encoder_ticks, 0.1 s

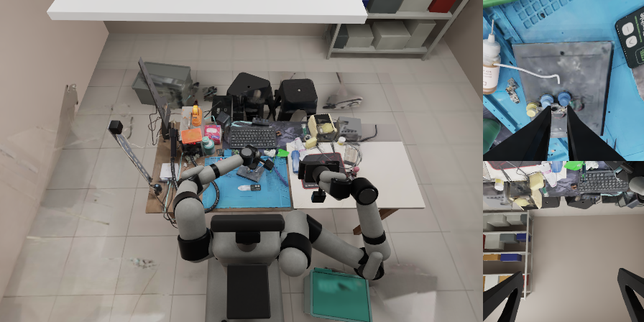R joints 36 70 116 -142 23 -69 -89, 274 -253 421, 78 -1 -62, 1 100 -1, 89. L joints -42 9 -62 -80 -41 30 -81, 472 -48 46, 0 0 -100, -89 46 0, 15. Camera -186 15 1228, 51 -1 -86, -1 -100 0
2458,2843,3364,435,2311,1260,1032,89,1565,2148,1340,1132,1577,2393,1130,15

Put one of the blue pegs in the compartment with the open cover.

2458,2843,3364,435,2311,1260,1032,89,1561,2147,1325,1140,1590,2399,1144,16
